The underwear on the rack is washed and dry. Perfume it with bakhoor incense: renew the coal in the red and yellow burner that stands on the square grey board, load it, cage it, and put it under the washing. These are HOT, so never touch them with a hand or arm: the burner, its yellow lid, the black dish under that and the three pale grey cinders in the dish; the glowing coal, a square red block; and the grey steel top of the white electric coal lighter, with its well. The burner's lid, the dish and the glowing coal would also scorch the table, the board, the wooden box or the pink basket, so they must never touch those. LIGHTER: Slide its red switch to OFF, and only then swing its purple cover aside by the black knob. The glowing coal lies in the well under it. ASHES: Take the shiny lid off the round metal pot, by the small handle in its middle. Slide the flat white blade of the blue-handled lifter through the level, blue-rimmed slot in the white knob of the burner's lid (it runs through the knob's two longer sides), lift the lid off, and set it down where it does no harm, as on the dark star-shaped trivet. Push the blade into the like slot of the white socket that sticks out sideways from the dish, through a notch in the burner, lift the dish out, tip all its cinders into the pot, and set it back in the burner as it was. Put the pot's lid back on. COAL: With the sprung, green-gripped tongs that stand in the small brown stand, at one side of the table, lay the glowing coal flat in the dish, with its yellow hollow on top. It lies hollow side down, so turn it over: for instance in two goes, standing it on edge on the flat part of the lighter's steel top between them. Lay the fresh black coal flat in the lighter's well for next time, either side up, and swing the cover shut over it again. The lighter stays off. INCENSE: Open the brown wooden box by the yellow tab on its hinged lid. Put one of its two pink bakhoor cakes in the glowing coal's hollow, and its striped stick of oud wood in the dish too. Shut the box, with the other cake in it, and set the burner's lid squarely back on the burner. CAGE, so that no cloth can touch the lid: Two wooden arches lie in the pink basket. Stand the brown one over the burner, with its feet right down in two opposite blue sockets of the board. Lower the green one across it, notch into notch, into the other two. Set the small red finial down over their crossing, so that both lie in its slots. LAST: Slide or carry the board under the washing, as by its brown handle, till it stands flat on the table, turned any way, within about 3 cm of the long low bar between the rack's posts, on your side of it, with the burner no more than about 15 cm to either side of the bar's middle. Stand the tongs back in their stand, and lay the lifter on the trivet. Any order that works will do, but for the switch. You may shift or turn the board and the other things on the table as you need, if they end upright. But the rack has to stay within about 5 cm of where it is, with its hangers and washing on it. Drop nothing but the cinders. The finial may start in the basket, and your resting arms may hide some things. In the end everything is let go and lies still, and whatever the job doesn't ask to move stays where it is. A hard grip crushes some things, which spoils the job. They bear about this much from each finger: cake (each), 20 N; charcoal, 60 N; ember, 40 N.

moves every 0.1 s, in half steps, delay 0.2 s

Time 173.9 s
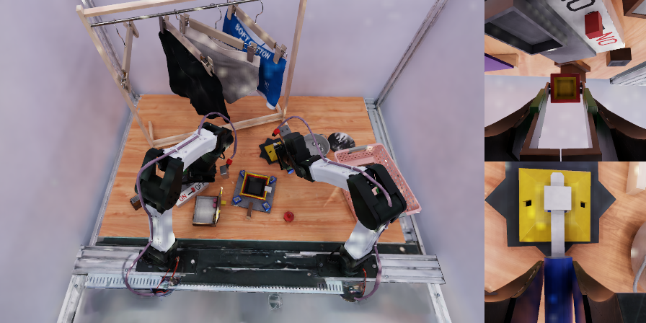C560 R540731389479567571592488538026 L445719360453588492518500402045

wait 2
L499498501503500489500
L497494500506498475500
L496488501508498460500
L499476504514496449500
L503472508517498443500
L509478508515498442500
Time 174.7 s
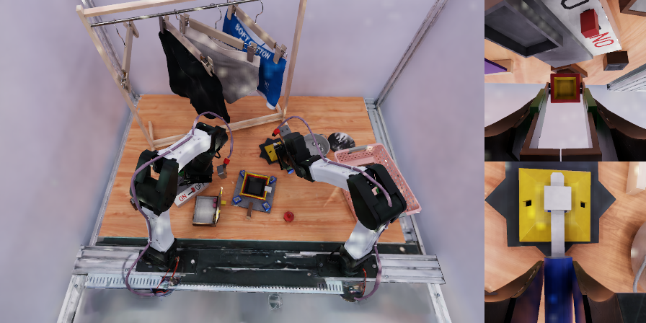C560 R540731389479567571592488538026 L443718359464593491521499402045

L510486510515498442500
L511488511515496442500
L513488513518494442500
L514486514521492442500
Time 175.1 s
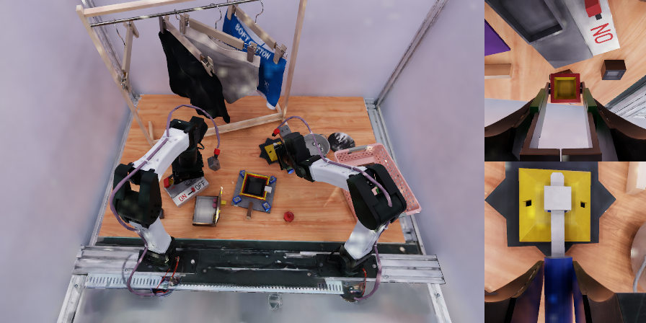C560 R540731389479567571592488538026 L440715359488599496526499403045

L514486514524490442500
L516486516524490442500
L516484518527486445500
L517484520528484446500
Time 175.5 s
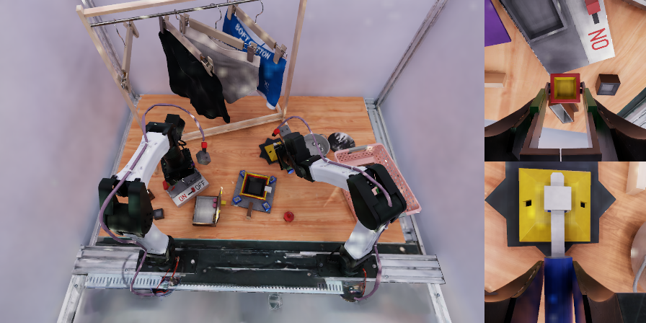C560 R540731389479567571592488538026 L437714358514599503536498407045

L517484523531482449500
L517482525534478449500
L517482525534476452500
L517480528535472453500
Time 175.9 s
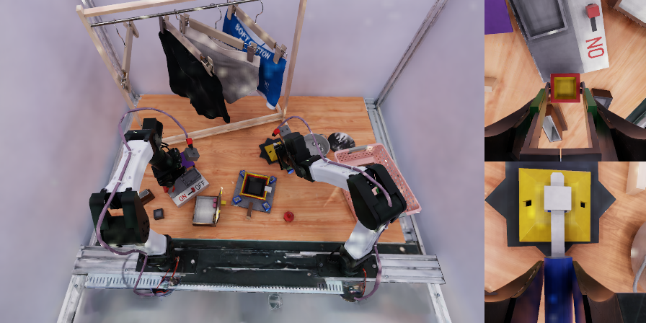C560 R540731389479567571592488538026 L435714356532593515548497412045

L517478528537470457500
L516476530537466460500
L516476530538462465500
L514474531538460467500
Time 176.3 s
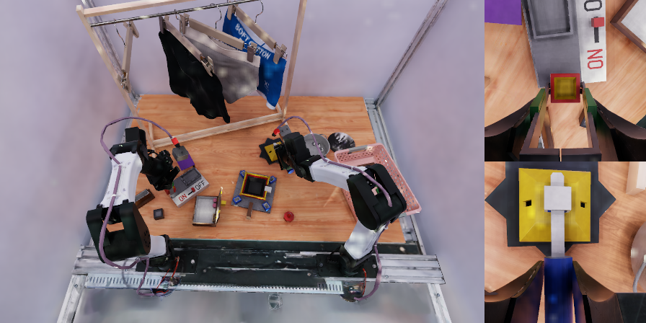C560 R540731389479567571592488538026 L434715355542585531562498421045

L513474533538458470500
L511470534538456473500
L510470538537454474500
L509468537537452477500
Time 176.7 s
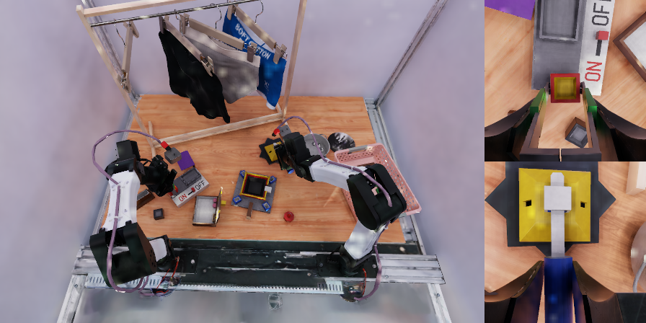C560 R540731389479567571592488538026 L434716353540577549577500437045

L507468538534450480500
L503468537532448484500
L500468537531446489500
L500468537530446490500
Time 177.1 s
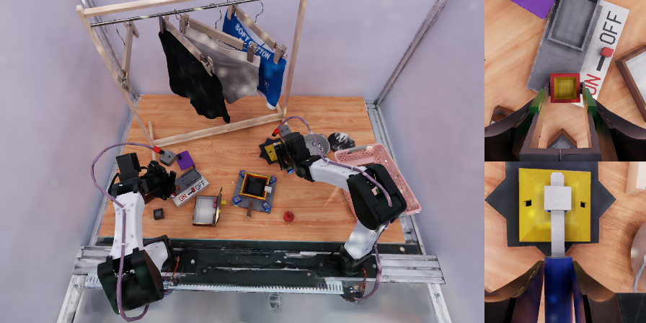C560 R540731389479567571592488538026 L435716353531570565590500457045

L497468537527458493500
L494466540523472494500
L492464540520482494500
L497466537518492496500
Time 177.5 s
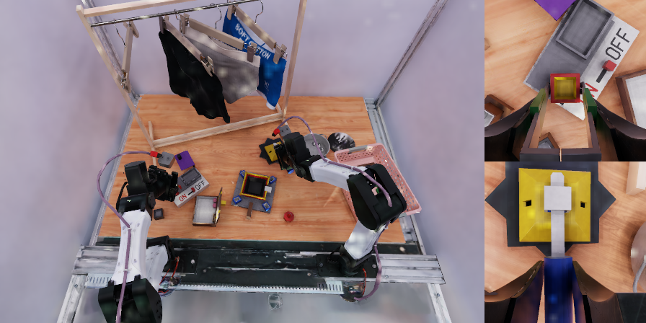C560 R540731389479567571592488538026 L436716353520566572596500473045

L500468534517496497500
L501468533518498499500
L503470531517500500500
L501472527516502501500
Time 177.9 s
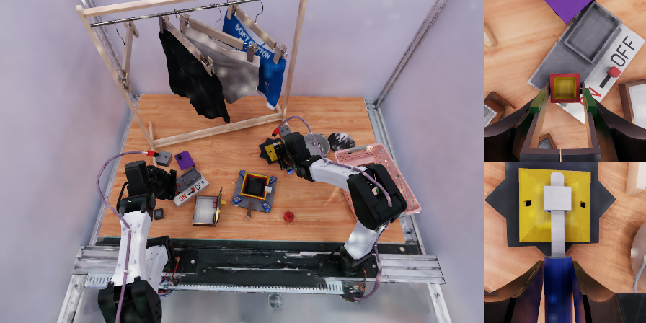C560 R540731389479567571592488538026 L435715355518564574597499478045

L501478521513502501500
L500484514508502500500
L500488508
L501492504
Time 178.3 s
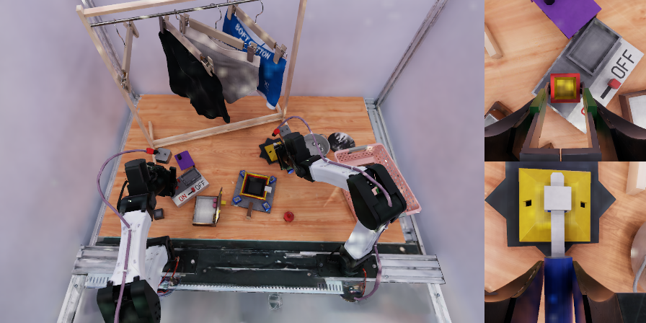C560 R540731389479567571592488538026 L435713357518561578597500478045

L503496500
L503496500
L501494499
L501494499
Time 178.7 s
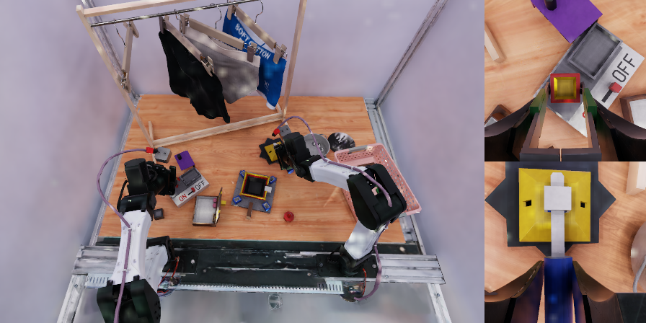C560 R540731389479567571592488538026 L435713358518560578597500477045

L500496500
L499496499
hold
hold
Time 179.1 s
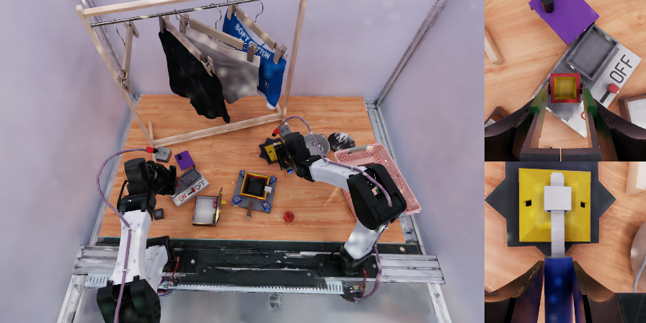C560 R540731389479567571592488538026 L436712358519559578597500476045

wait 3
L514472497
L530442496
L548416497
L558410493
L561426487492490500500
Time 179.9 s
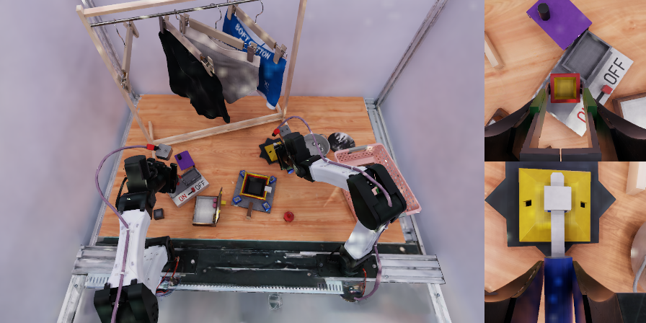C560 R540731389479567571592488538026 L440703359522557579596502473045

L561440484487484499500
L564452487486482500500
L565460491486478500500
L562472494487476501500
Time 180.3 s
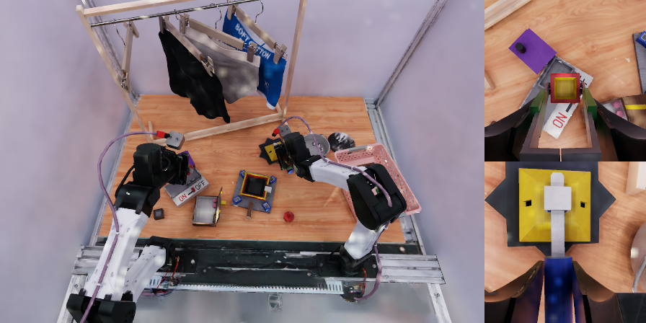C560 R540731389479567571592488538026 L456686357527555579594500467045

L558478498490476504500
L540488500493476504500
L541492501497476503500
L551496503499478504500
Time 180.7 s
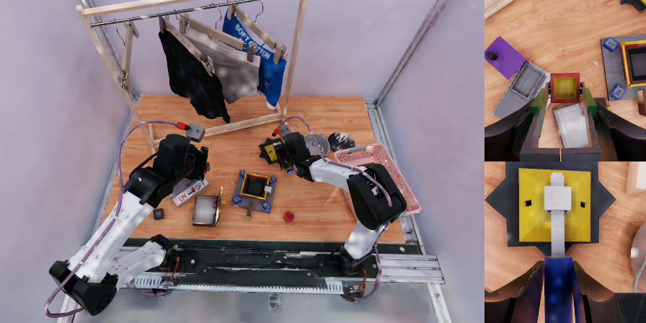C560 R540731389479567571592488538026 L468682356527560576595499467045

L550500504499480504500
L558510507500482503500
L555518507501480501500
L551518506503482503500
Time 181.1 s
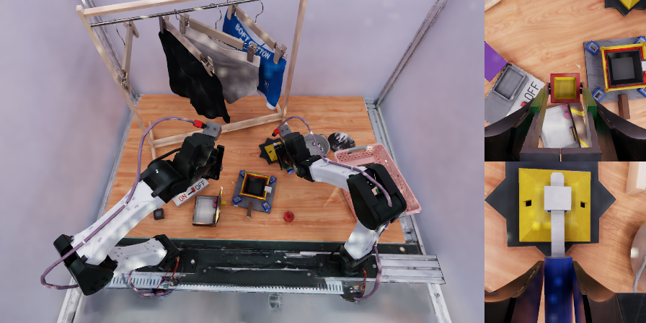C560 R540731389479567571592488538026 L479681355525561575595499470045

L559524508504484501500
L562526511506484500500
L558524513507484499500
L562532514508486497500
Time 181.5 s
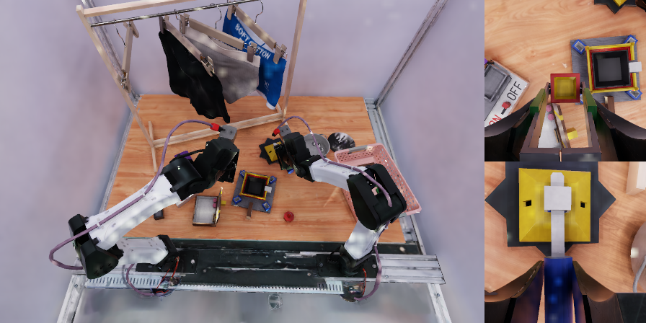C560 R540731389479567571592488538026 L489685354522564574596501471045

L562536514510486496500
L555534515513486496500
L555548513511488497500
L547554513510488499500
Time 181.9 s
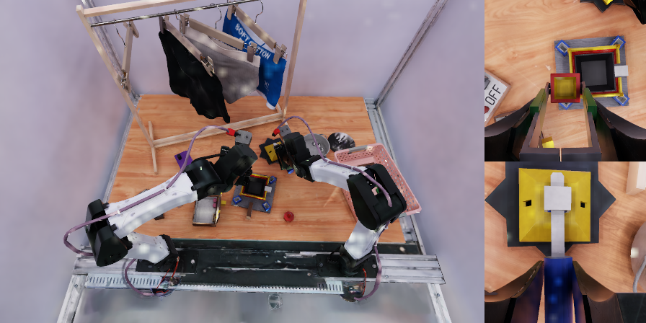C560 R540731389479567571592488538026 L499691354522564573596500471045

L541562510508488500500
L524552507507488501500
L516548507507488501500
L510544507507488501500
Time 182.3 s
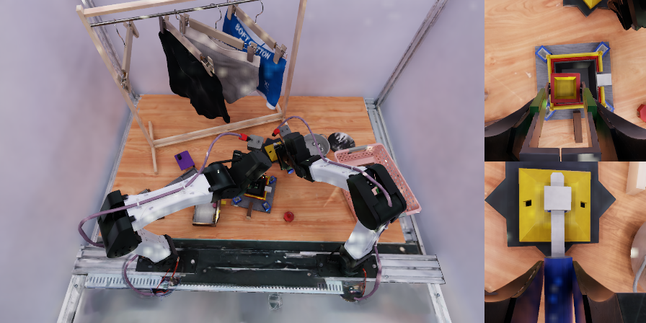C560 R540731389479567571592488538026 L507698354522563574596499472045

L510546507508490503500
L507548504506490506500
L503544503506490506500
L500538503507490504500
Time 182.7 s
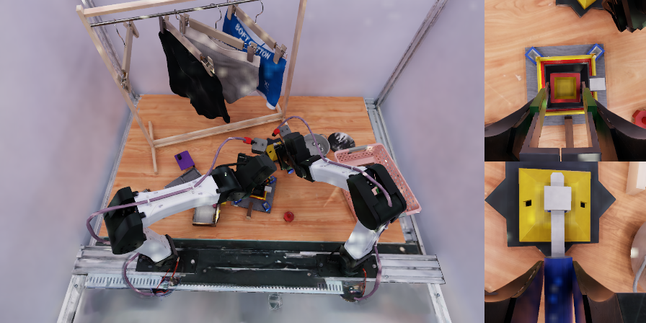C560 R540731389479567571592488538026 L510702355522563574596498473045

L497536503507492504500
L497538503507492507500
L497538503507492507500
L496534501507492507500
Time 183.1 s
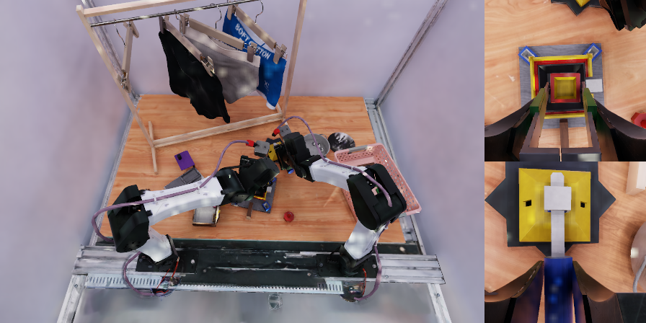C560 R540731389479567571592488538026 L512704355523562575596497473045

L492530500506492506500
L487524501506490506500
L487524501506490506500
L486524500506490508500
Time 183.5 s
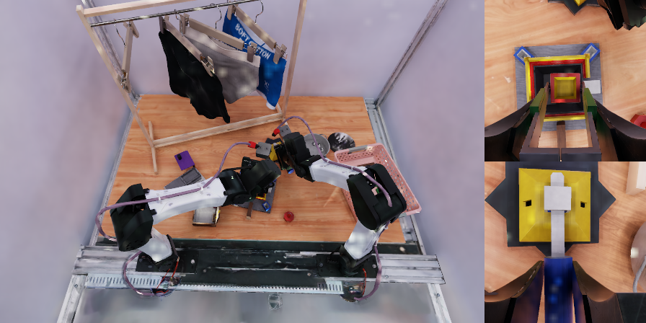C560 R540731389479567571592488538026 L513705355523562575596497473045

L486524500506492508500
L487522501504492507500
L489514503504494504500
L493502504
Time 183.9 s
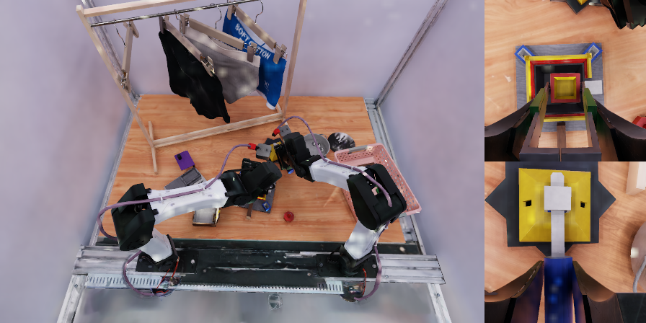C560 R540731389479567571592488538026 L512708355519562576597500475045

L497496503
L500496500
hold
hold
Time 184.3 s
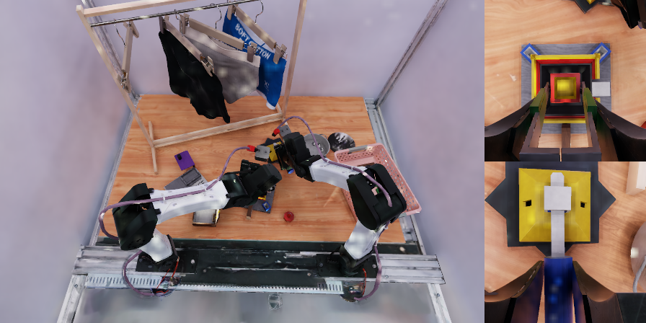C560 R540731389479567571592488538026 L511709356518561577597501477045

hold
L501506499
L501516499497502500500
L501520499
L501522499
L503522500496502501500
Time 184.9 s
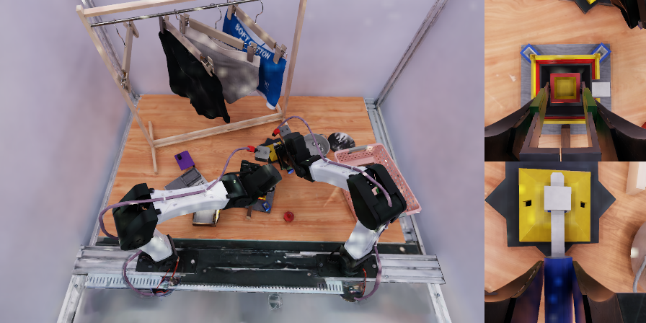C560 R540731389479567571592488538026 L511710355518561577597501477045

L503524500
L503526500
L501530499
L503524500
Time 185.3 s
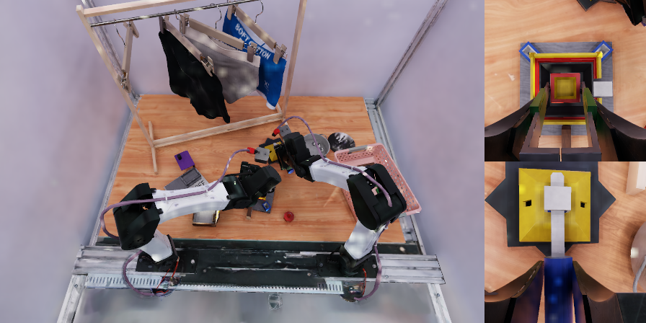C560 R540731389479567571592488538026 L511712355517561577597501477045

L503516500
L504510501
L503508500
L503508500
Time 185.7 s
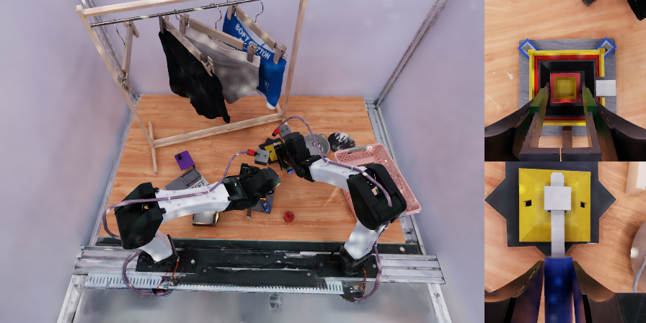C560 R540731389479567571592488538026 L511714355517561577597501477045

L500510500
L500510500
L500508500
L500506500
hold
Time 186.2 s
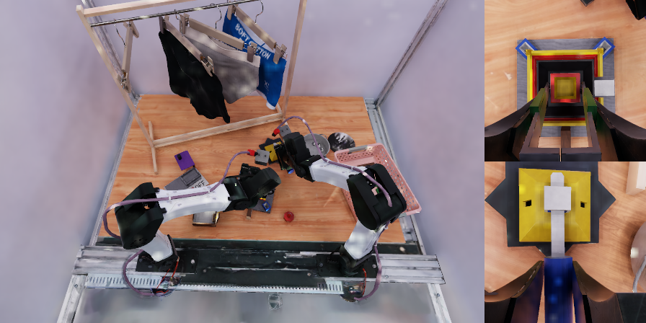C560 R540731389479567571592488538026 L511715355518562577597501477045

hold
hold
hold
L499498501500500500504
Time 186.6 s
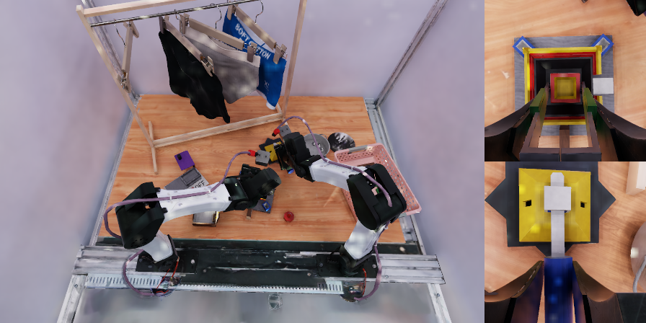C560 R540731389479567571592488538026 L511715355518562576597501476045

hold
hold
hold
hold
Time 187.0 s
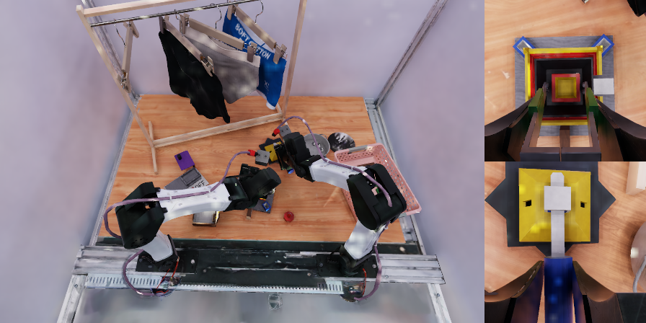C560 R540731389479567571592488538026 L511715355518562576597501476049

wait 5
L500492500
L500486500
L500480500
L500476500
L501470501
L503462503
L496450504501500499491
L490440504501500499491
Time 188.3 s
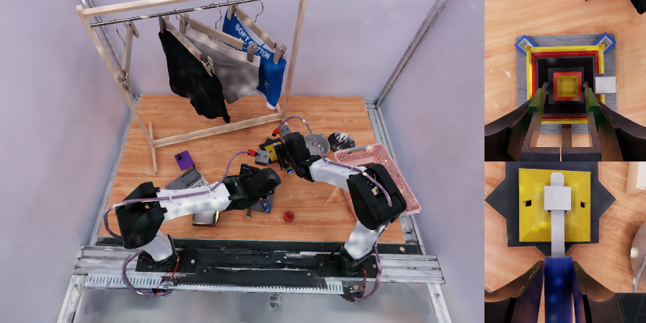C560 R540731389479567571592488538025 L511714355518563576597501476049

L453426513500498500492
L422412519
L393402523499500501500
L381400523
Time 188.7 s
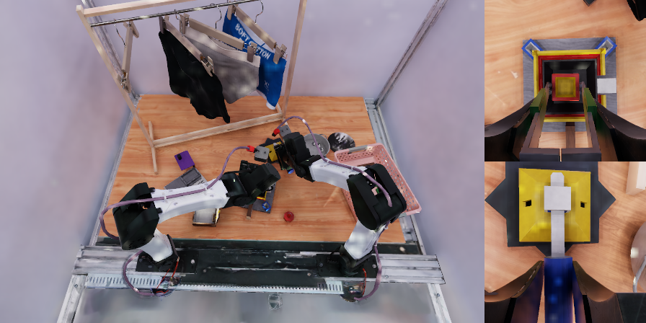C560 R540731389479567571592488538025 L506708357516564575597502477044

L390422512496504507506
L405440504494506508500
L419448499493508507500
L449462494494510506500
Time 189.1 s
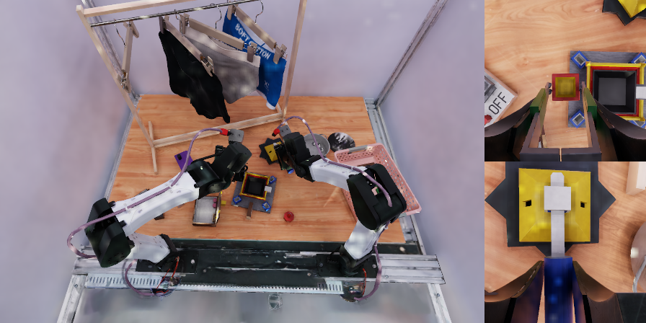C560 R540731389479567571592488538025 L486695362513564576598502481044

L448458493497508503500
L442454493497506503500
L426450494
L443452497
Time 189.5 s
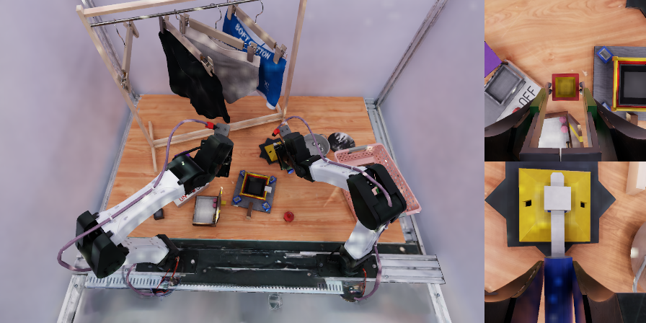C560 R540731389479567571592488538025 L476692362512567574598504480044

L443458489500504500500
L443466483
L425466482499504501500
L442468485
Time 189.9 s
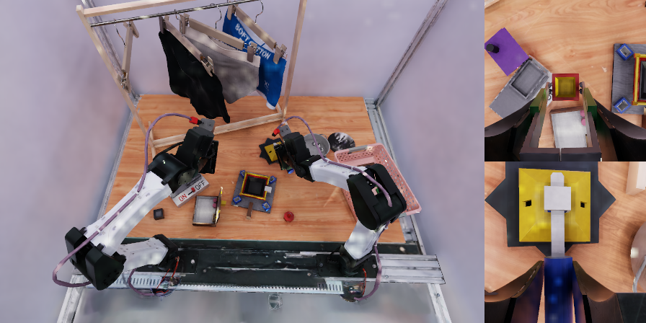C560 R540731389479567571592488538025 L467688362511567573598505481044

L458492466501502499500
L467516451500502497500
L460534441499498499500
L473552436499494499500
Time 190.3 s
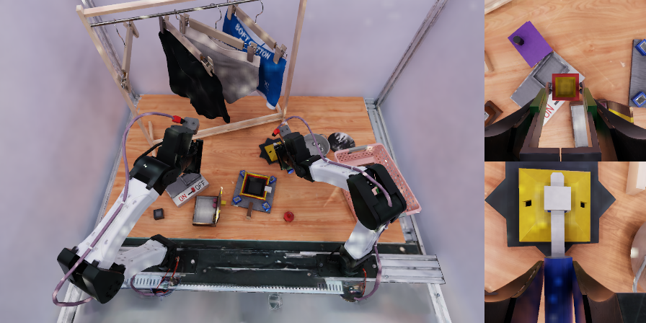C560 R540731389479567571592488538025 L458685359509566575599505484044

L496560439500492497500
L514572441500490497500
L513550462500490497500
L514542469503484494500
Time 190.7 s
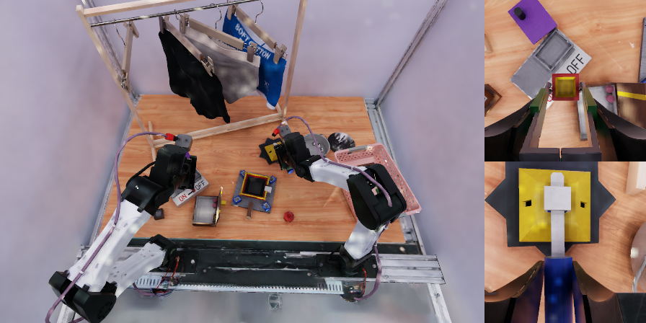C560 R540731389479567571592488538025 L456696347509567574598505483044

L517542472506480494500
L527554462506484494500
L520542472506484494500
L511530483507478493500
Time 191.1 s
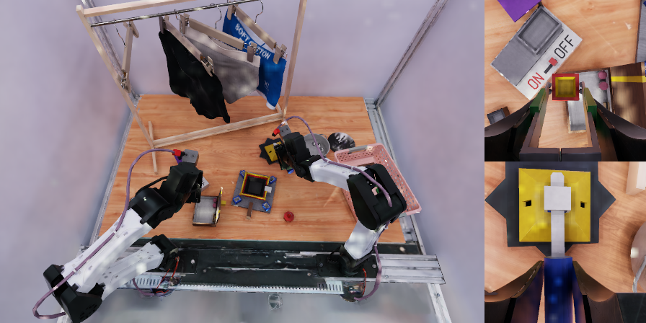C560 R540731389479567571592488538025 L460705341509567573599504484044

L508524489508478494500
L511528486507482496500
L510526487506484497500
L504520493506484497500
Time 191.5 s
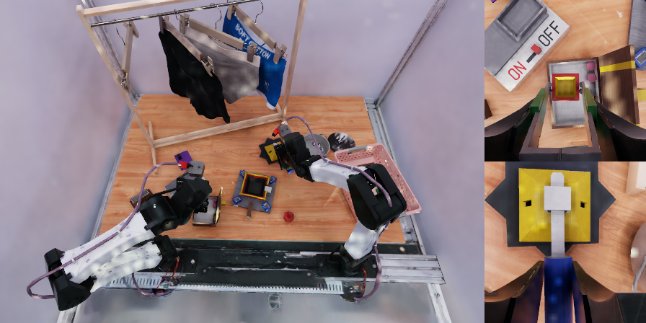C560 R540731389479567571592488538025 L463708338509566575599501487044

L500518494506486500500
L499516496506488500500
L500514494506490500500
L500514494504490501500
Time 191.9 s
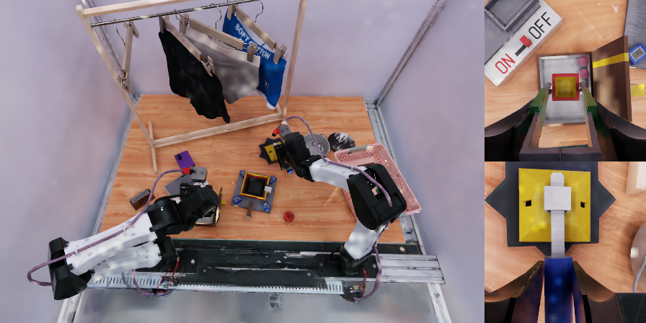C560 R540731389479567571592488538025 L465711336508565576600499491044

L500514494504492501500
L497512497506492503500
L492508500506492503500
L492504503504492504500
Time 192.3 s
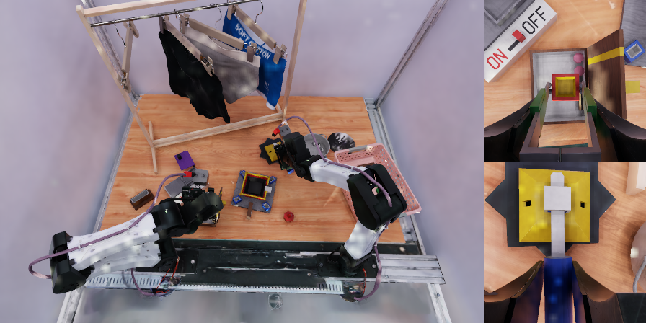C560 R540731389479567571592488538025 L467713334507565576600499492044

L490500504504494504500
L490500504504494504500
L490498504506494503500
L492500503504496504500
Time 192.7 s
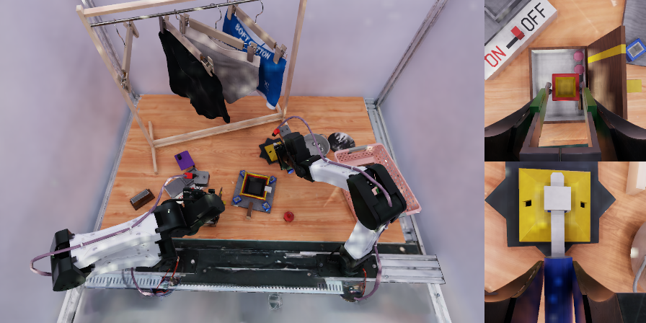C560 R540731389479567571592488538025 L467714335506565576600498493044

L492502500
L493502499
L493504499
L496504499
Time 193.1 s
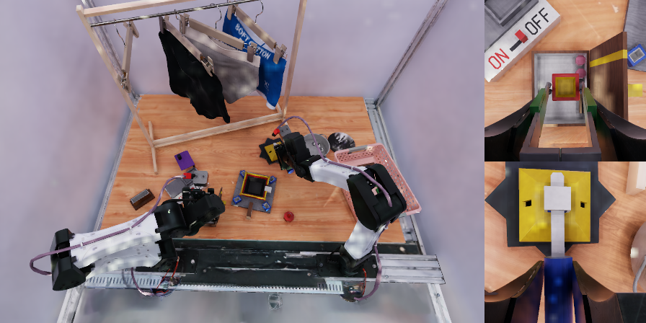C560 R540731389479567571592488538025 L466713335504563577600499495044

hold
hold
hold
hold
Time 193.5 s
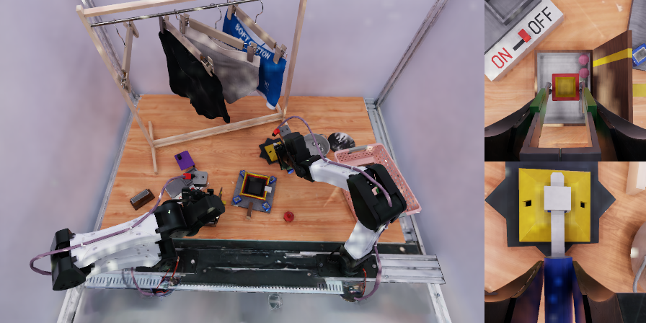C560 R540731389479567571592488538025 L465714335504563577600500495044

L501480499
L501460499
L501424499
L507388501
L507368501
L500366500
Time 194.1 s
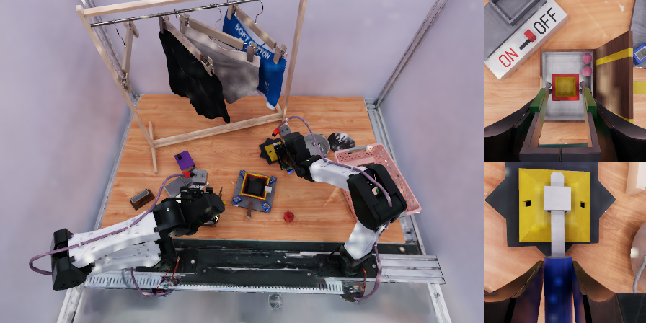C560 R540731389479567571592488538025 L466704335504563577600500495044

L507380501
L516390507
L540428517499502504500
L559458525499504501500
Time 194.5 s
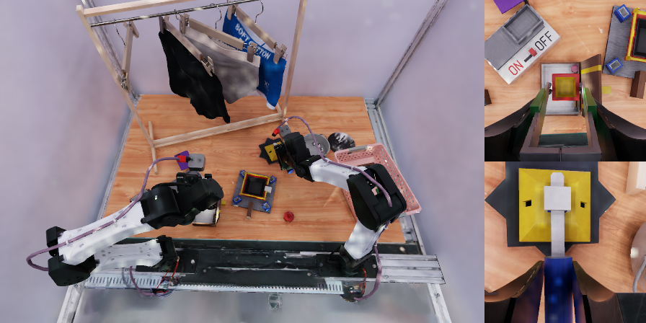C560 R540731389479567571592488538025 L468686336505563578600499495044

L550484521
L559488525501506496500
L575480532503506489500
L571474531506506486500
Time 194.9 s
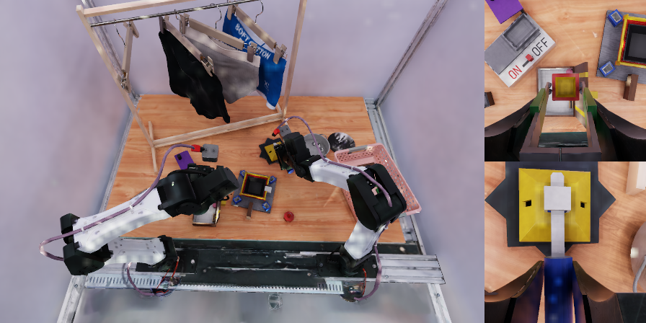C560 R540731389479567571592488538025 L475685339501565576600506494044

L584480535503508486500
L586482538503508486500
L576478534501508484500
L585484537501508484500
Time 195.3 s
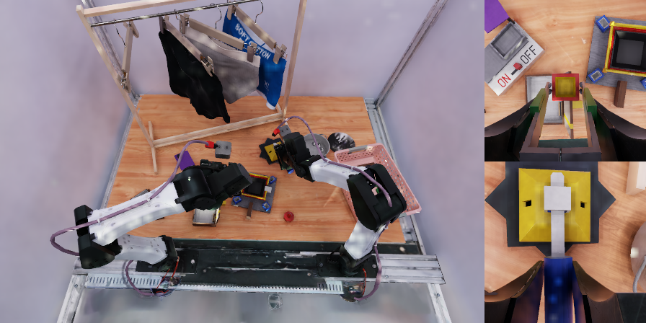C560 R540731389479567571592488538025 L483686343502565576599507491044

L588486537499508484500
L575482532500508483500
L585488537499508484500
L586490538499510484500
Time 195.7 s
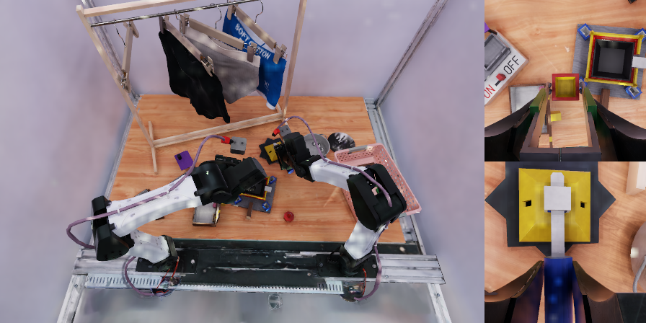C560 R540731389479567571592488538025 L495688348504566575599508488044

L576484534499508484500
L584492535496510484500
L585496537494510486500
L574490534496508484500
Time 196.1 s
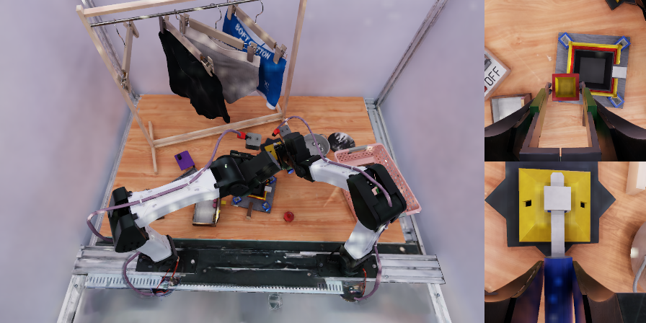C560 R540731389479567571592488538025 L503691352505567574599508486044

L579504537493510484500
L578512535491512486500
L569502532493510484500
L555516527491510486500
